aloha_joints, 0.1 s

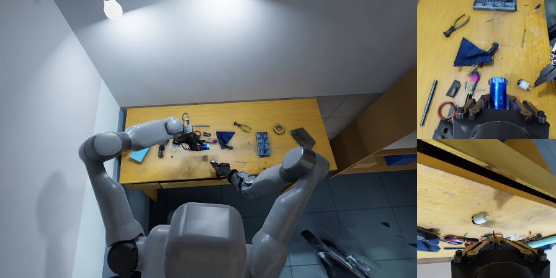R joints 51 64 -140 118 -66 -41 -10, 457 -31 53, 55 63 -56, -68 72 14, 3. L joints 128 68 -68 -85 -85 15 29, 532 21 91, 9 -49 -87, -98 -18 0, 32. Camera 29 -40 1289, 42 2 -91, 7 -100 0
[2.241, 1.185, -1.179, -1.476, -1.477, 0.261, 0.511, 0.36, 0.888, 1.124, -2.437, 2.052, -1.154, -0.713, -0.181, 0.03]

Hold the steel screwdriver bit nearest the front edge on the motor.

[2.241, 1.185, -1.179, -1.476, -1.477, 0.261, 0.511, 0.00, 0.784, 0.992, -2.370, 2.019, -1.405, -0.726, -0.325, 0.00]
